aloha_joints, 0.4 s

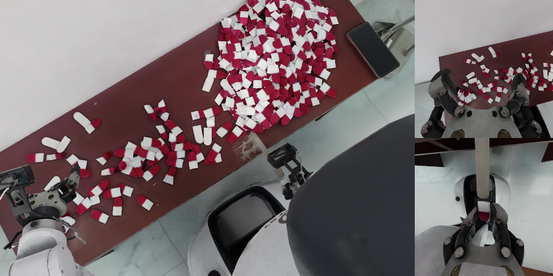R joints -121 -60 61 -131 -71 40 63, 128 -126 1, 19 17 -97, -1 -98 -18, 26. L joints 89 -75 -113 -118 57 -24 -65, 451 354 215, 78 -19 -59, -23 -97 1, 120. Camera 210 90 1037, 15 -9 -98, -53 -85 0
[1.551, -1.315, -1.967, -2.061, 1.000, -0.419, -1.127, 1.00, -2.104, -1.045, 1.062, -2.295, -1.244, 0.704, 1.108, 0.22]

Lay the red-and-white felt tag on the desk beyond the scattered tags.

[1.551, -1.315, -1.967, -2.061, 1.000, -0.419, -1.127, 1.00, -2.165, -1.082, 1.091, -2.313, -1.288, 0.663, 1.107, 0.14]
